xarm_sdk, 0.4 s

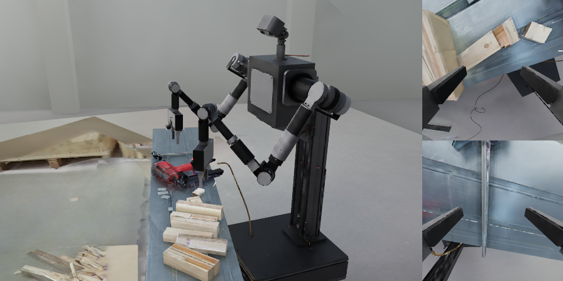R 403 -416 93, 3 1 -100, 0 -100 -1, 82. L 455 219 132, 0 0 -100, -57 -82 0, 73. Camera 955 1676 872, -32 -88 -34, -94 34 0
right.set_servo_cartesian([403.3, -415.6, 93.1, -179.2, -1.6, 0.2])
right.set_gripper_position(849)
left.set_servo_cartesian([454.8, 219.2, 132.0, -179.8, -0.1, -34.9])
left.set_gripper_position(758)

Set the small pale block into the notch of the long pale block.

right.set_servo_cartesian([405.1, -414.5, 95.1, -179.1, -1.7, 0.3])
right.set_gripper_position(840)
left.set_servo_cartesian([441.3, 114.8, 89.0, -179.8, 0.0, -50.6])
left.set_gripper_position(734)
